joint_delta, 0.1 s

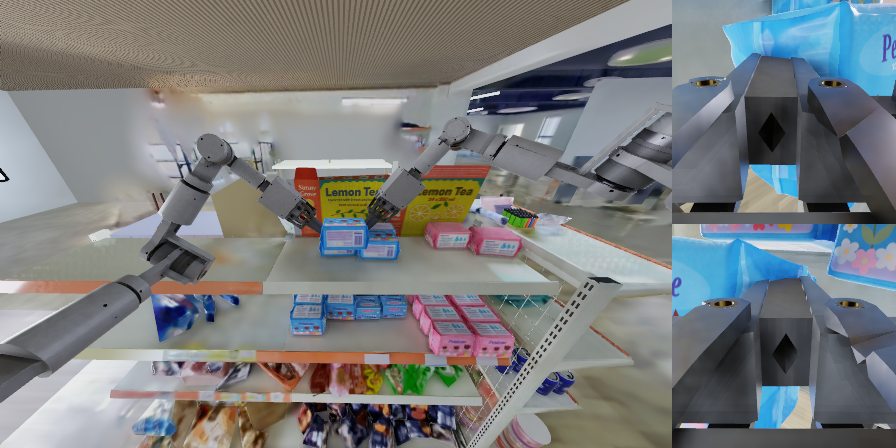R joints 18 55 10 -61 117 77 46, 663 -95 501, 12 57 -81, 11 -82 -56, 0. L joints 3 76 -65 -69 -80 95 -68, 652 65 496, 4 -73 -68, 0 -68 73, 0. Torso joints 138. Base. Camera 96 -1 779, 90 2 -44, 1 -100 -1

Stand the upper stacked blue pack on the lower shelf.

R503494499482507501518500 L519495489467494495481500 B500500500
